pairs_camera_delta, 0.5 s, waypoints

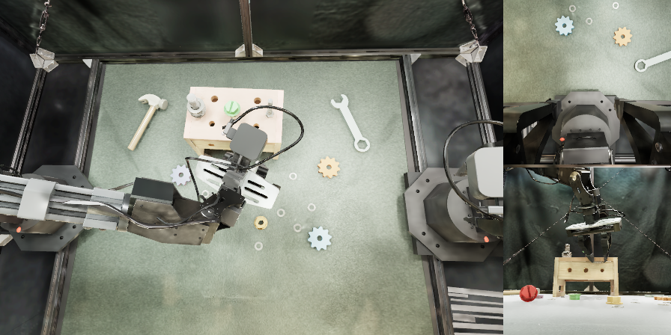R 308 41 374, -16 24 96, 2 -97 24, 58. L -2 -11 552, 29 -42 86, -91 -40 12, 30. Camera 645, -5 -25 -97

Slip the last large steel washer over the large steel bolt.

R: position x=+0 y=+0 z=+0 rotation rx=+0.0 ry=-0.1 rz=+0.0 | L: position x=-75 y=-26 z=-122 rotation rx=+6.9 ry=+17.5 rz=+43.0 grip=-11
